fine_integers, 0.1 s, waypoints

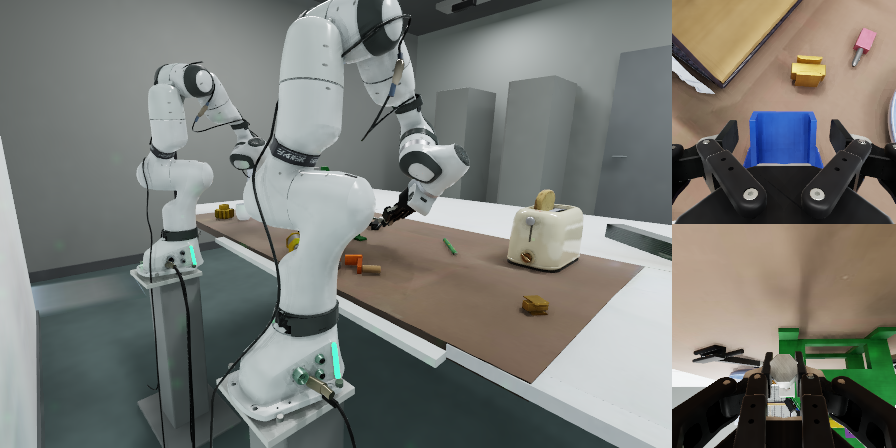R 497 -158 87, 2 75 -67, -100 4 1, 23. L 492 556 71, 46 34 -82, 60 -80 0, 87. Camera -346 -914 327, 62 75 -22, 77 -64 0
49714,-15811,8684,-16825,17555,7615,2275,49243,55581,7094,-26843,-8877,-8510,8711

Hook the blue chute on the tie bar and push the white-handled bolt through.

49691,-15830,8661,-17015,17527,7627,0,49201,55545,7127,-26874,-8768,-8458,4760
